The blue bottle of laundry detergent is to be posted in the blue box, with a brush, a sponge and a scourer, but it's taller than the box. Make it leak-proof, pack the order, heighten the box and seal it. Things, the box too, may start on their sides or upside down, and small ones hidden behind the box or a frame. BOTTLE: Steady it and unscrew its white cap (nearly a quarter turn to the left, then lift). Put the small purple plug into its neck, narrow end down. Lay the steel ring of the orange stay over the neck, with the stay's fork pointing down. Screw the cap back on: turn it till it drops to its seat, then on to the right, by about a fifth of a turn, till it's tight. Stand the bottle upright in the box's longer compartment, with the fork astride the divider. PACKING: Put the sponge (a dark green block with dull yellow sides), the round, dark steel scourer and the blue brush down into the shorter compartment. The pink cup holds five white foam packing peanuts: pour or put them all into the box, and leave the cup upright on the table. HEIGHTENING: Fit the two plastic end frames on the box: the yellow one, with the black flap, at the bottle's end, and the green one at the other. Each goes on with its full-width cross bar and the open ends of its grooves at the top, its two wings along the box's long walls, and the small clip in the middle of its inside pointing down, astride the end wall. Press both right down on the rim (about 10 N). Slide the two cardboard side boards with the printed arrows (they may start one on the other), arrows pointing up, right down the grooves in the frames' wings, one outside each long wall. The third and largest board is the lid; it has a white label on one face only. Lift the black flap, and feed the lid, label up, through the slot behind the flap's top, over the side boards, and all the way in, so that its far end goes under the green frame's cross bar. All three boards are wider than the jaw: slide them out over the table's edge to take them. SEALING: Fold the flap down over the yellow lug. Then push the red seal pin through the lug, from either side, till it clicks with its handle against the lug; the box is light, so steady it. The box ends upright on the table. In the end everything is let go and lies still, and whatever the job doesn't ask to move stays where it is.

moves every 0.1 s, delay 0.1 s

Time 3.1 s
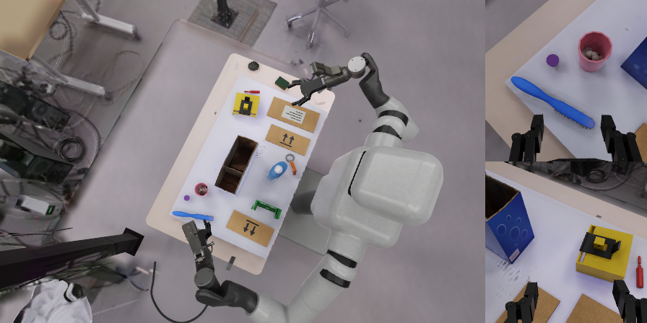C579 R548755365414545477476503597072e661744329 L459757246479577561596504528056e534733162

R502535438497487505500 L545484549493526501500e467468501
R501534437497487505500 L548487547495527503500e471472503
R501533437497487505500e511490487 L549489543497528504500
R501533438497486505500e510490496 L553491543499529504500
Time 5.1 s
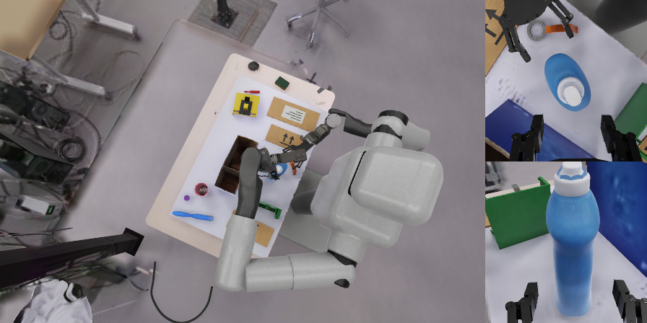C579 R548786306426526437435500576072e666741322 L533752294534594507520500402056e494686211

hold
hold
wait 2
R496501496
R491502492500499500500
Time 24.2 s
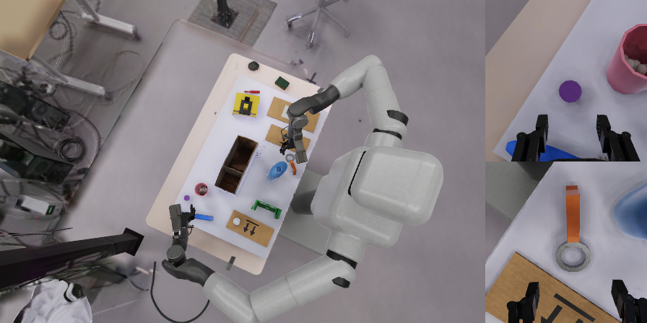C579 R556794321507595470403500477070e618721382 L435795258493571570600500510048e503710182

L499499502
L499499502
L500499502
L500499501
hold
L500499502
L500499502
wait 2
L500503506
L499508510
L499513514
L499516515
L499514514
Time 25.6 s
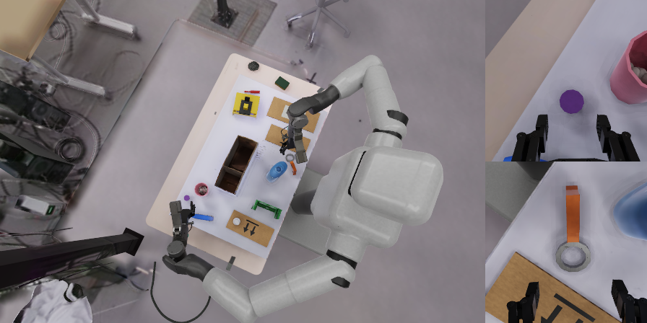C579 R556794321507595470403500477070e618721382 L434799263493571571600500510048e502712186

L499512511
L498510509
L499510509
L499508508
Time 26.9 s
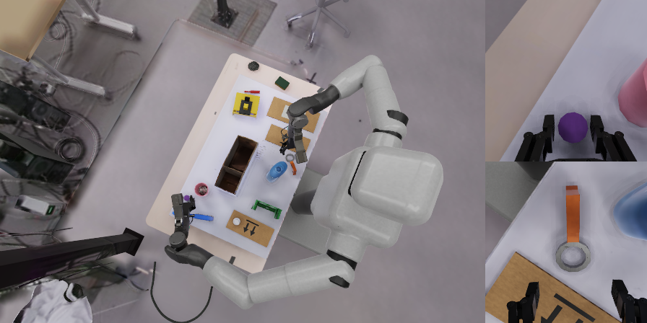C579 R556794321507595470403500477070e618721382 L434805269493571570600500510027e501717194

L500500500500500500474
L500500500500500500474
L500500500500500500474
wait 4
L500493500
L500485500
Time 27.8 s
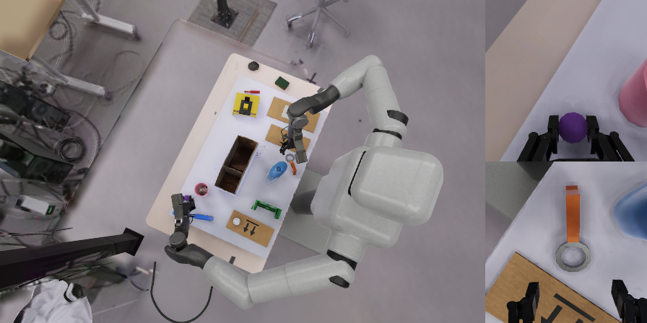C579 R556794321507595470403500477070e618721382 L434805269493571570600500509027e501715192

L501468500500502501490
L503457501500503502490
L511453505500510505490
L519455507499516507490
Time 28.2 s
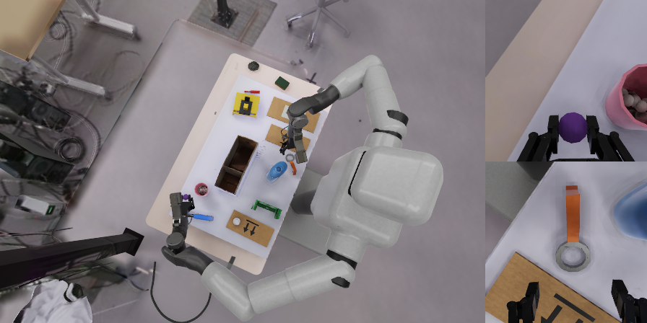C579 R556794321507595470403500477070e618721382 L436790270496571571600503503027e501708186

L528450510499521509490
L533443512499524511490e505480482
L539444514500524511490e506484483
L542446517501523509490
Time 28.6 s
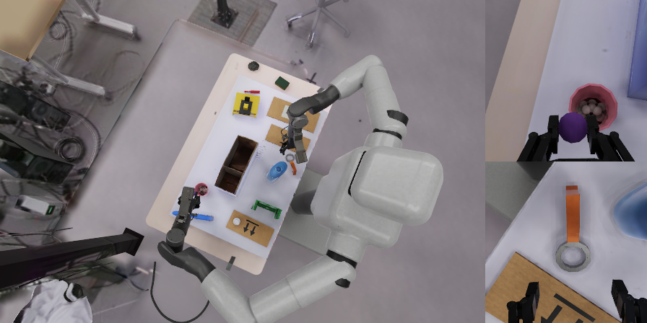C579 R556794321507595470403500477070e618721382 L450770275509572568594516471027e502700179

L551457516500520505490
L557464517500517503490
L563476515499514500490
L565482515499512499490
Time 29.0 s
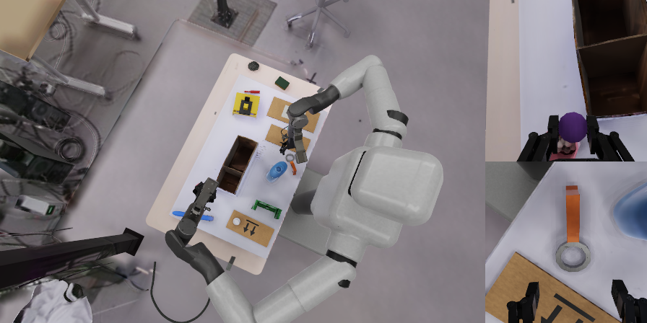C579 R556794321507595470403500477070e618721382 L473756281523573564583519448027e504695175

L567488515500510497490
L568490515500509495490e503506496
L568491515499508494490e500508501
L568491515498508495490
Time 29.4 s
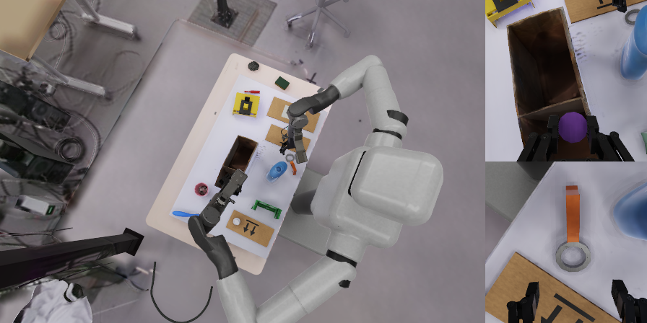C579 R556794321507595470403500477070e618721382 L500752287535572560577513438027e505695174

L569490515497509495490
L568488515497510494490
L558487514497509495490
L550488512497507496490
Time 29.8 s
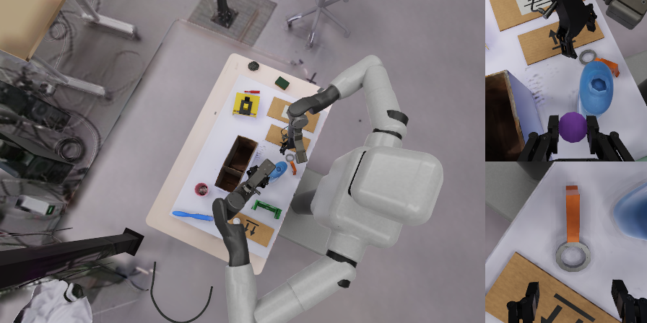C579 R556794321507595470403500477070e618721382 L526747293548571551570503429027e502696179

L536494509498505498490e493508516
L526499506499504499490e495510512
L515509503
L508517501
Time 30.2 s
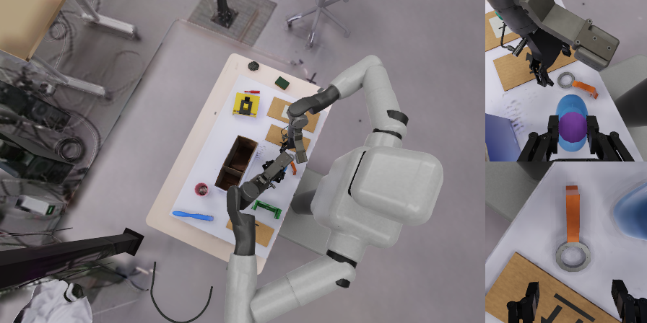C579 R556794321507595470403500477070e618721382 L537747296552571548567501425027e500698184

L503519500
L503515499
L501508499
L500504499
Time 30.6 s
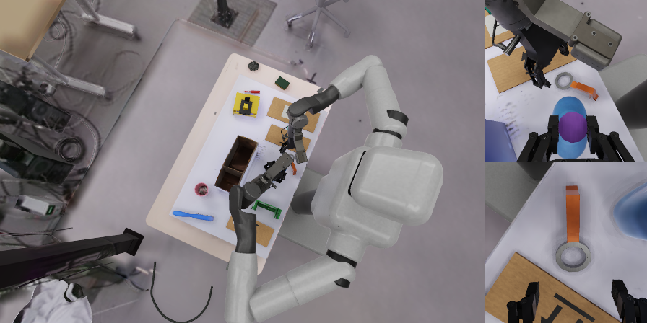C579 R556794321507595470403500477070e618721382 L538752296553571547566500425027e500700185

hold
hold
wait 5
L500503500
L500506500
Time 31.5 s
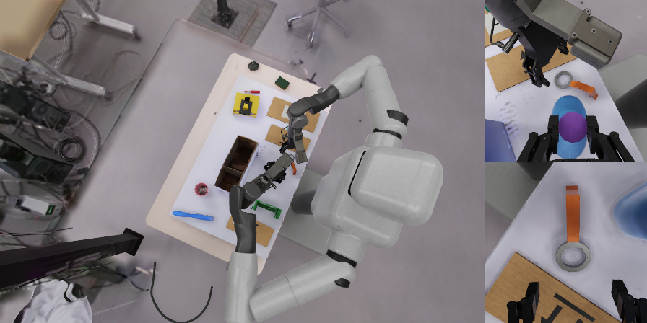C579 R556794321507595470403500477070e618721382 L538753296552571547566501425027e500700185

L501507500
L501507500
L501506501
L501506501
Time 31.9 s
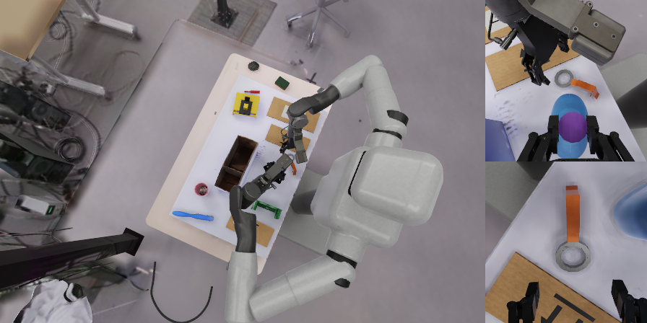C579 R556794321507595470403500477070e618721382 L538756296552571547567500425027e500701185

L501507500
L501507500
L501507500499501500490
L501505500
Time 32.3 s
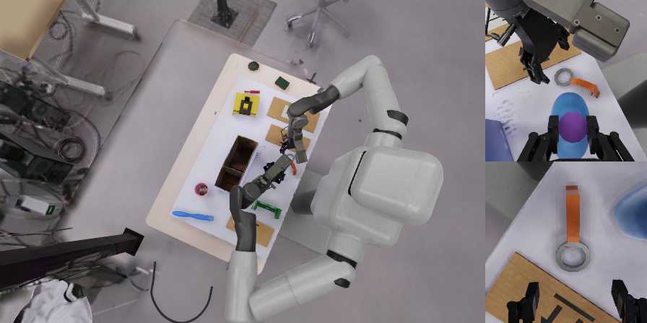C579 R556794321507595470403500477070e618721382 L538758296552571547566500425027e500702185

L501505500
L501506500
L501506500
L501503500
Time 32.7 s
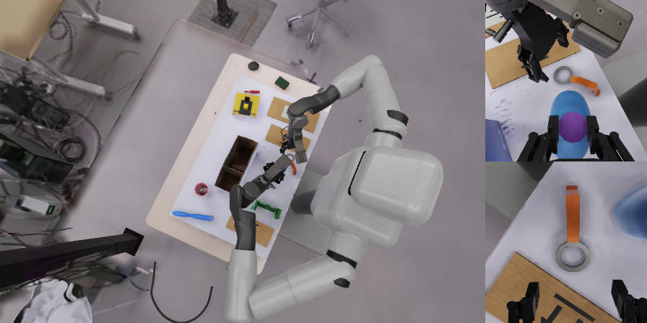C579 R556794321507595470403500477070e618721382 L538761296553571546566500425027e500703186

hold
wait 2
L501500500500500500514
L500500500500500500512
L500500500500500500510
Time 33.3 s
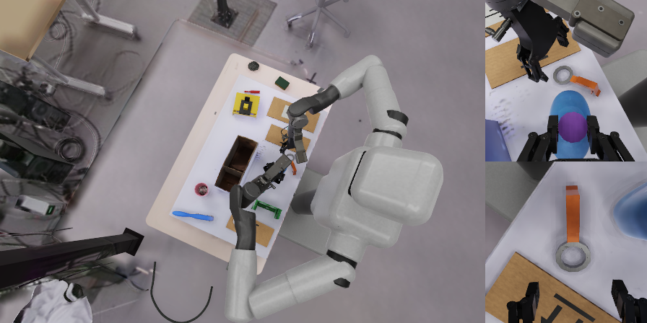C579 R556794321507595470403500477070e618721382 L538761296553571546566500425037e500703186

hold
hold
hold
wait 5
R500506499500500500490
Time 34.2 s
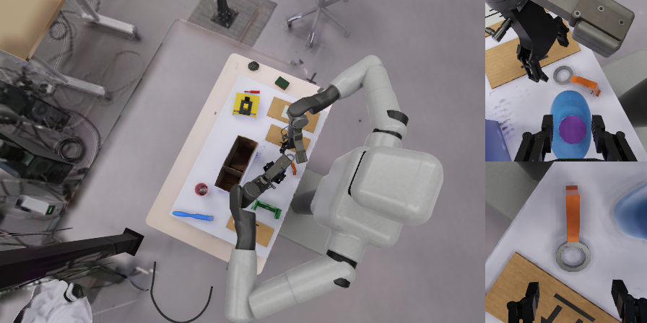C579 R556794321507595470403500477070e618721382 L538761296553571546566500425038e500703186

R501512497500500500490
R502519494500500500493
R503522492e492500500
R504519493e491497502
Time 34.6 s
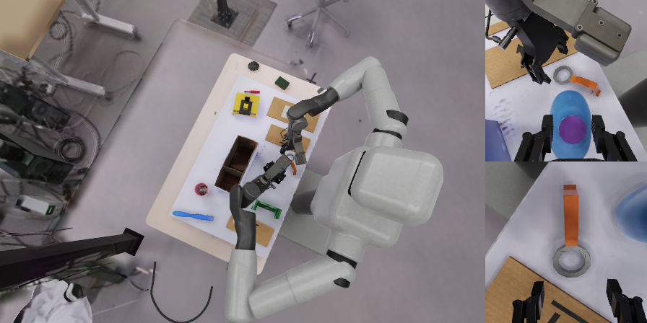C579 R556800319506595470403499477060e617722381 L538761296553571546566500425038e500703186

R503515497
R501514496
R501514495
R502512495
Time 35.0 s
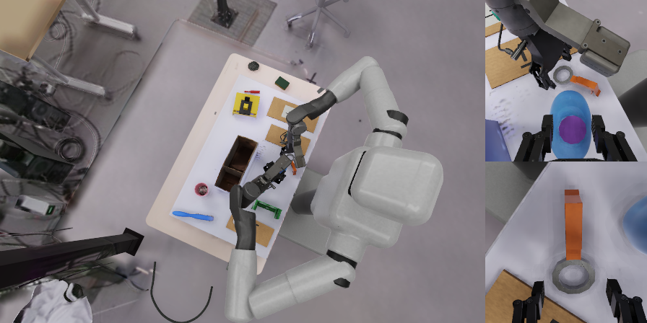C579 R557806317506595470403499477060e615722382 L538761296553571546566500425038e500703186

R502509497e493497501
R501505498e493495502
R500502501
hold
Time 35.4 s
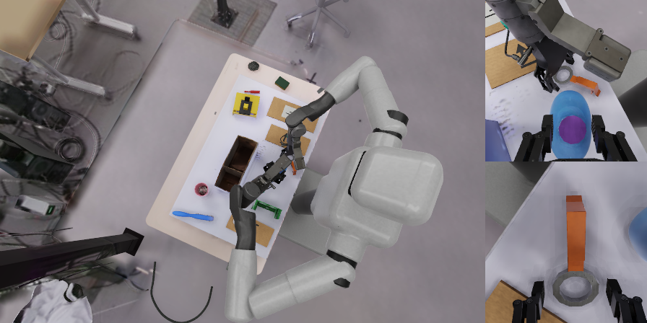C579 R557808316507595470403500477060e613722382 L538761296553571546566500425038e500703186

hold
hold
R500501500500500499460
R500500500500500500460
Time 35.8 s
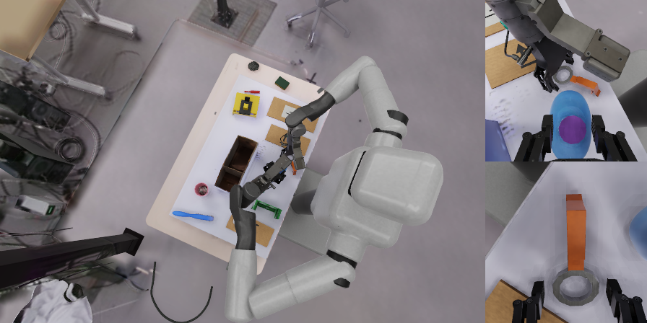C579 R557808317507595470403500477048e613722382 L538761296553571546566500425038e500703186

R500500500500500500460
R501500500500500500460
R501500499500500500460
R501500499500500500460
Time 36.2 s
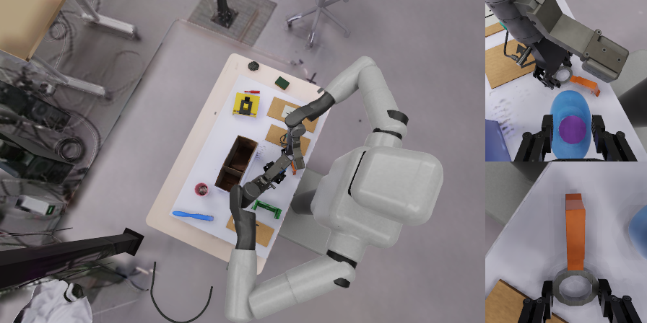C579 R557808317507595470403500477043e613722382 L538761296553571546566500425038e500703186

hold
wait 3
R500492500 L497495496500500500518
R500485500 L493490493500500500518
R498468500 L486484490500499500511
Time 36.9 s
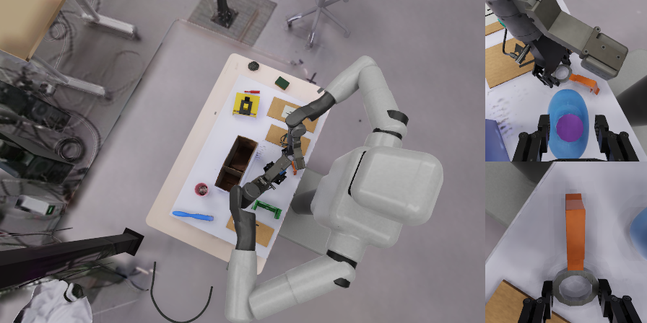C579 R557806316507595470403500477043e613721382 L538759295553571546566499425053e500702184

R497456500 L483481488
R491443498499503500490 L481490485499495501500
R488437496499505499490e490476508 L481500483498492502500
R485432496500506500490e485472508 L477511470495488502500
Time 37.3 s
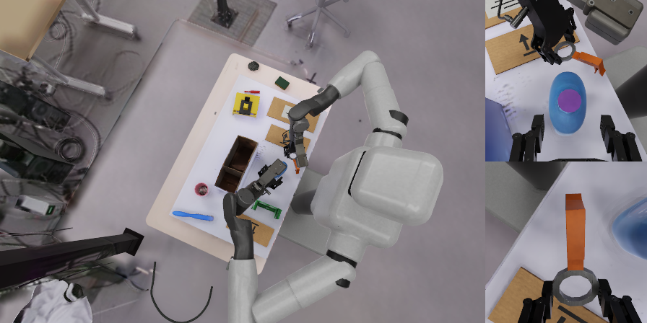C579 R556785315509594468402503482043e612714384 L531756289550573547570499428055e504699176

R486432497500506500490 L470518460493484503500
R484437494500508500490 L465524453491480503500
R483444494502510500490 L465526451491478503500e536501460
R485459490502511501490 L465530450491477503500e536501464
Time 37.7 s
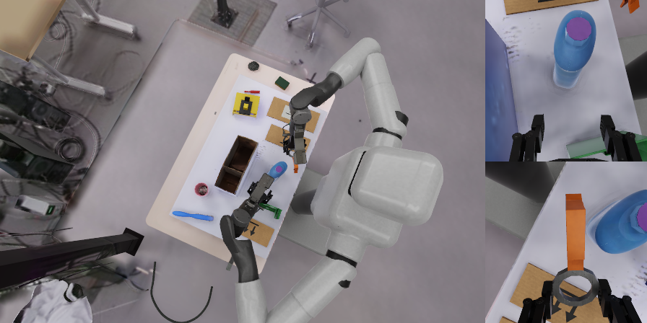C579 R551760312507594466400505495043e605702387 L517765271533580549586495450055e514698163

R485472489502513502490 L467532451490477503500
R486487484502516501490e482488498 L469536452489477503500
R485495482502517502490e479491496 L471539453490477504500
R484502479504521501490 L474538456490478503500
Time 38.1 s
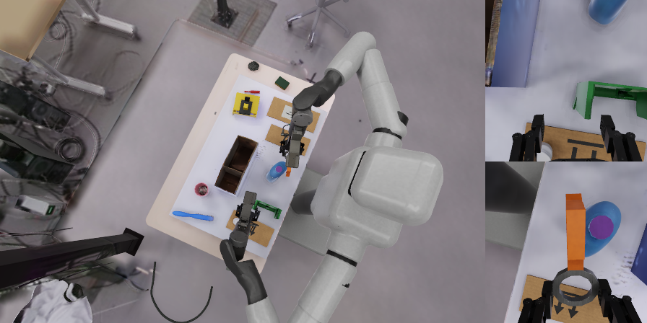C579 R545753306497595469402504519043e598694386 L503779252511588545598497482055e526697153

R482504475504526501490 L477536459490479502500
R482506481506526501490e467441484 L481529467492483502500
R482507485508528500490e465450481 L486523473494487501500
R485507491508525500490e469454481 L490515482496491501500
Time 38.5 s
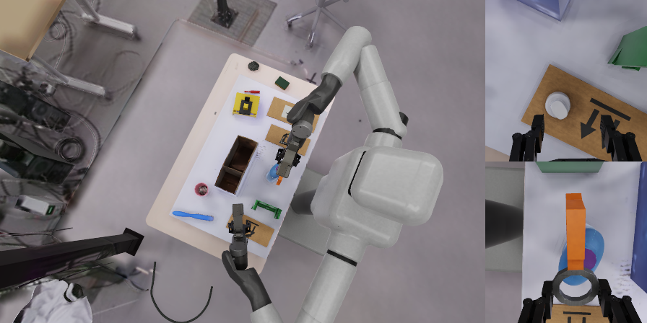C579 R540753297490594468408503539043e589684383 L495791239498593536600499506055e530696150

R488507497509521499490e475456481 L493510487498494501500
R492506503508515499490e483467485 L498505494
R495503506505508500490e492481492 L500502497
R497500503
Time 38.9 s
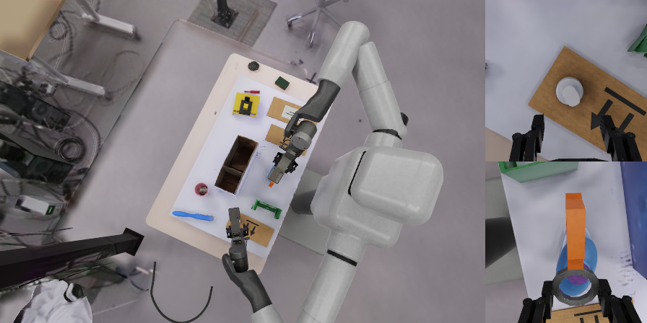C579 R537755296485596478417500556043e583674379 L493793236496594534599500511055e531696150

hold
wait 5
R500501500
R500503501499500500490
R500504502498500500490
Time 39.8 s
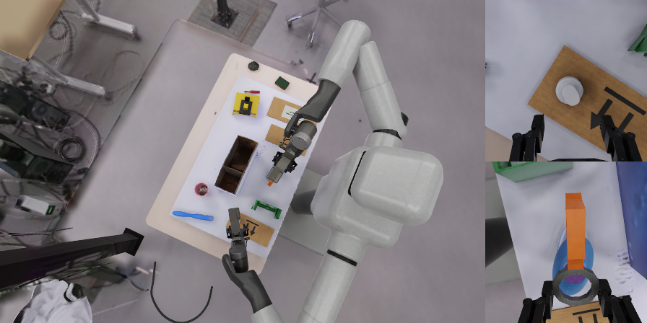C579 R537755296485596477417500556043e584672379 L493793236496594534599500512055e531696150

R501504502e507487499
R502504501e505480496
R501504504
R502505502
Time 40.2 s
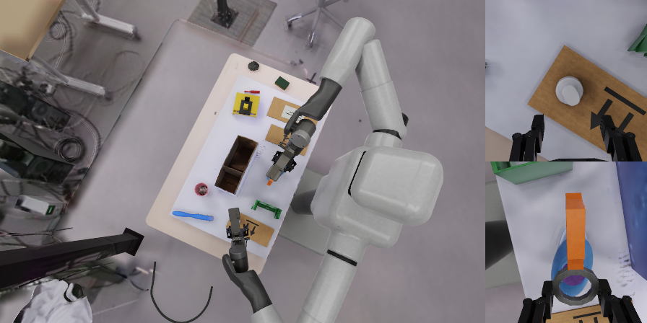C579 R537757297485596476417501556043e585669378 L493793236496594534599500512055e531696150

R502504500e502488496
R502505500e502485495
R501504502
R502505501
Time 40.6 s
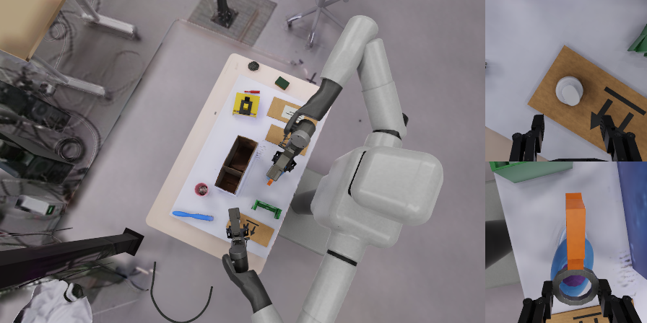C579 R537758297485596476417501556043e585666377 L493793236496594534599500512055e531696150

R501505500
R501505500e500492496
R501505500e500489495
R501504501
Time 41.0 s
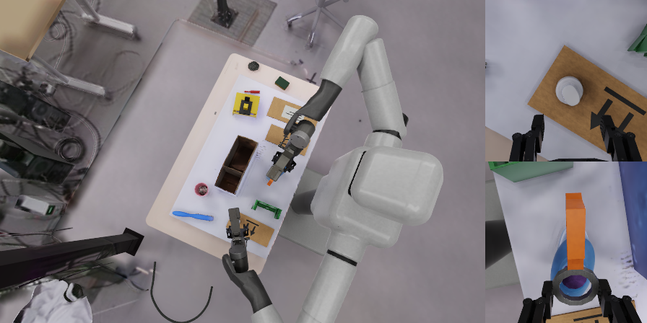C579 R537760297485596476417501556043e584665376 L493793236496594534599500512055e531696150

R501505500
R500505500
R500505499
R500505499e498495496
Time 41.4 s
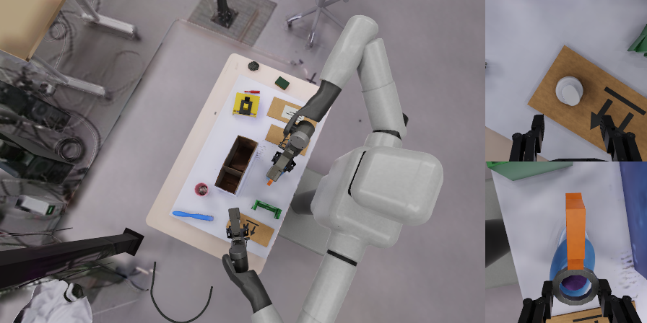C579 R537761297485596476417501556043e583664375 L493793236496594534599500512055e531696150

R499504498e497494495
R498502499
R497501498
R497501498
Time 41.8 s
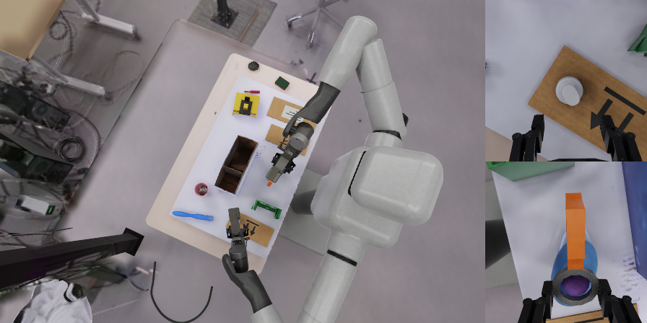C579 R537762296485596476417501556043e581662373 L493793236496594534599500512055e531696150

R498502498504499498490
R499503499507499496490
R500500500500500500490
R500500500500500500490
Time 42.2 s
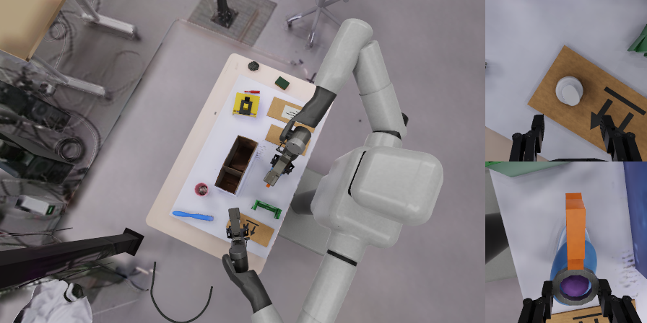C579 R535762295486597479417500555043e578661370 L493793236496594534599500512055e531696150

R503502500
hold
hold
hold
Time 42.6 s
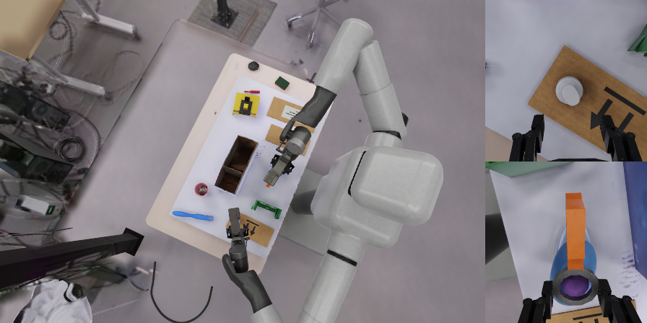C579 R536762295488597480417501555043e577660370 L493793236496594534599500512055e531696150

R502500501503500498490
R504500501505500497490
R502500500504500498490
R498500500503500499490e494487487
R496500499e494486486
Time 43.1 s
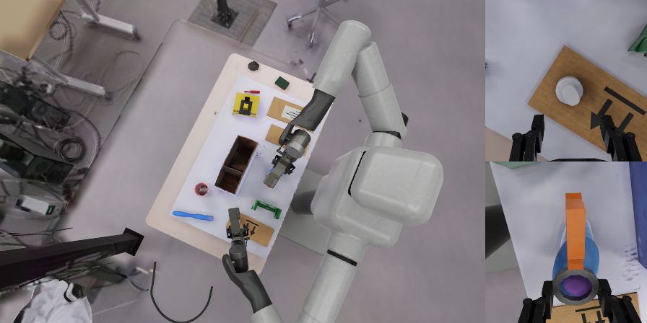C579 R537763295492599485417501556043e575658367 L493793236496594534599500512055e531696150

R496500501502500499490
R496501503503500498490
R497501504503500499490
R499500504502500499490
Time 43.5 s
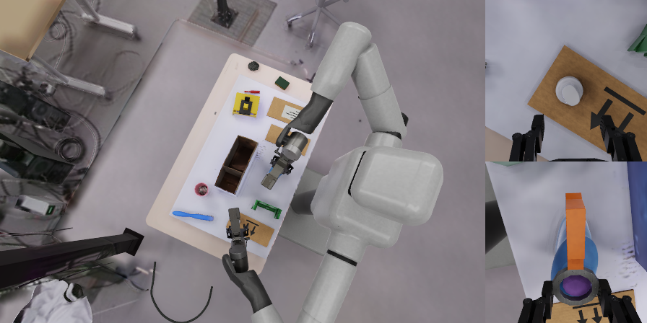C579 R536763296493599488417501556043e573654362 L493793236496594534599500512055e531696150

R502501503502500499490e499489490
R502501502502500499490e499486487
R502500502503499499490
R503500500502500498490
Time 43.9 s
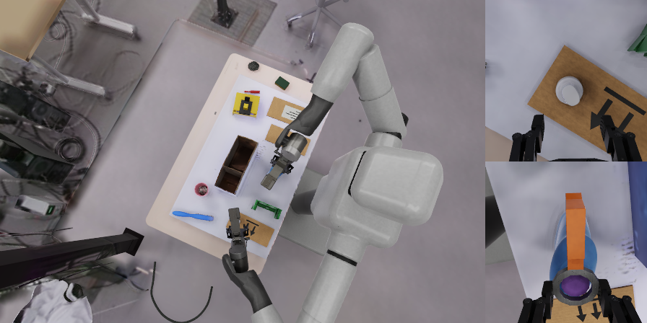C579 R537763297495599491417501555043e572651359 L493793236496594534599500512055e531696150

R502500497502500498490
R499500497502500499490e495491485
R497500497e496490485
R497501499502500500490
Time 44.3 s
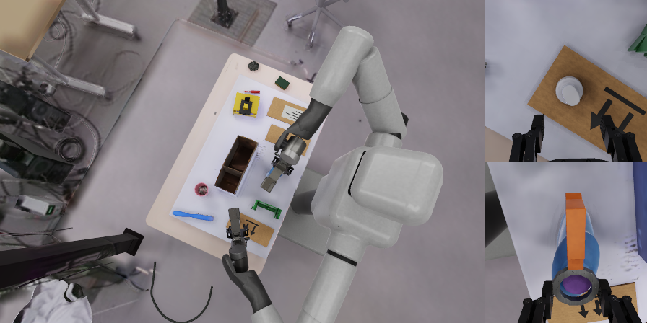C579 R537763295497600493417501556043e571649355 L493793236496594534599500512055e531696150

R497501501
R497501502
R500502502
R502504502
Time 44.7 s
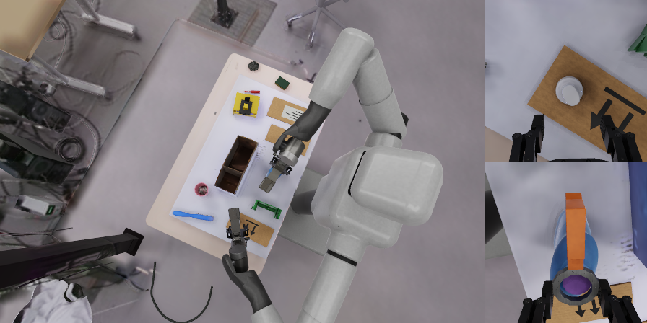C579 R536763296496600495417500556043e570648353 L493793236496594534599500512055e531696150

R503504502
R504505501501500498490
R500500500500500500490
R500500500
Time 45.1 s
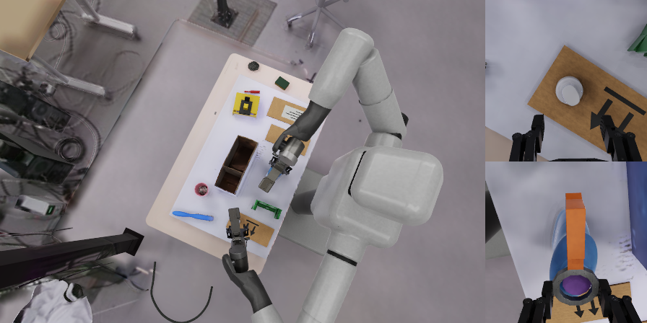C579 R535763296496600495417499556043e570648354 L493793236496594534599500512055e531696150

R502500500
R502500501
hold
R503496501497500501490
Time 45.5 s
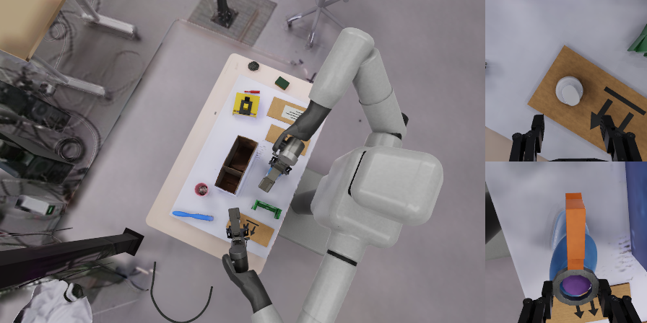C579 R535763296495600494417500556043e572648355 L493793236496594534599500512055e531696150

R504491501494500503490
R504486502490500506490
R506483502488499507490
R506487502490500505490
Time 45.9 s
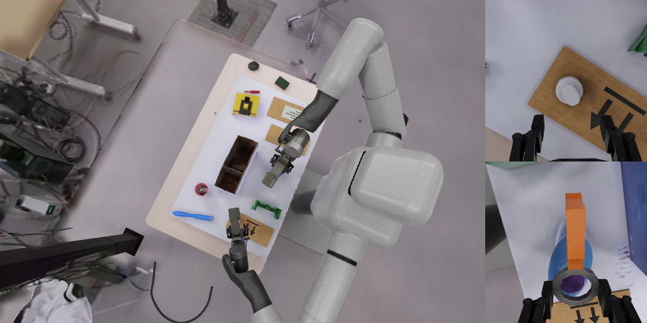C579 R536758296488598482417500555043e579649363 L493793236496594534599500512055e531696150

R505491501494500503490
R503496501497500501490
R501498500e504506506
Re501505504
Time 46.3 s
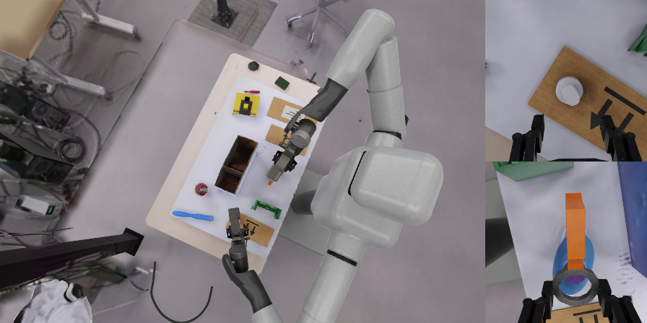C579 R537756297486596476417502556043e586651369 L493793236496594534599500512055e531696150

hold
hold
hold
R501501501
R501503501
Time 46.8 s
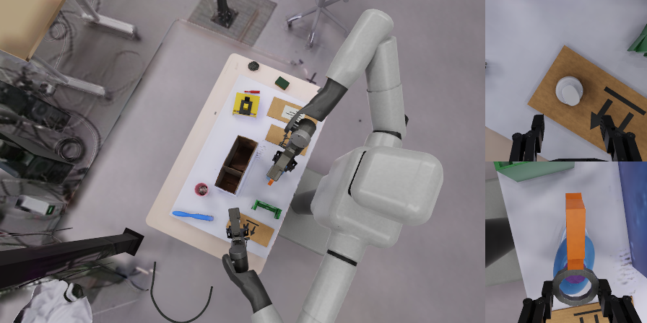C579 R537756297485596476417501556043e586652370 L493793236496594534599500512055e531696150

R502504501
R502505501
R502505501
R502505501
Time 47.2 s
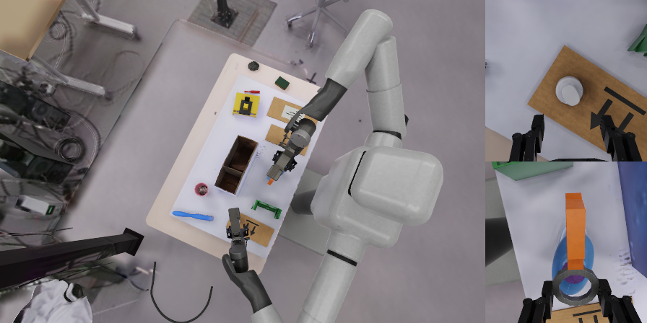C579 R537757297485596476417501556043e586653370 L493793236496594534599500512055e531696150

R502504501
R502504500e498508505
R502505500e498509505
R502505499
